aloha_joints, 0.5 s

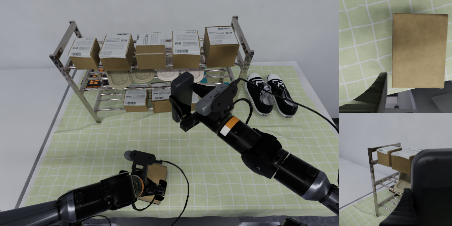R joints 43 70 -56 1 -11 0, 300 -16 406, 73 69 0, 69 -73 -1, 62. L joints -68 72 -47 18 59 -61, 149 105 137, 29 -8 -95, -24 -97 0, 99. Camera -5 7 749, 58 3 -82, 0 -100 -3
[-1.182, 1.258, -0.815, 0.317, 1.023, -1.059, 0.99, 0.757, 1.216, -0.976, 0.012, -0.186, 0.003, 0.62]

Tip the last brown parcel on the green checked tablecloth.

[-1.043, 1.370, -0.884, 0.157, 1.050, -0.848, 1.00, 0.757, 1.216, -0.976, 0.012, -0.186, 0.003, 0.21]
